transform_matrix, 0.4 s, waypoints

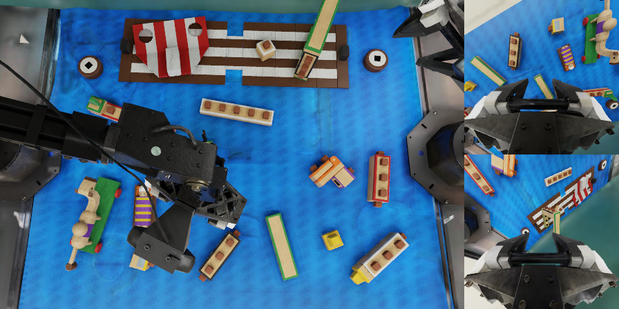R 124 -267 239, 24 39 -89, 44 77 45, 58. L -107 73 112, -16 14 -98, 43 90 6, 57. Camera -138 9 678, 20 0 -98, 1 -100 0
right matrix: -0.866 0.442 0.235 0.124 0.501 0.774 0.387 -0.267 -0.011 0.453 -0.892 0.239; gripper: 0.058
left matrix: -0.888 0.429 -0.165 -0.107 0.410 0.902 0.139 0.073 0.208 0.056 -0.976 0.112; gripper: 0.057

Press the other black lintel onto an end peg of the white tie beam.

right matrix: -0.870 0.438 0.224 0.124 0.492 0.782 0.383 -0.263 -0.007 0.444 -0.896 0.235; gripper: 0.059
left matrix: -0.772 0.601 -0.208 -0.186 0.581 0.799 0.154 0.019 0.259 -0.002 -0.966 0.085; gripper: 0.056
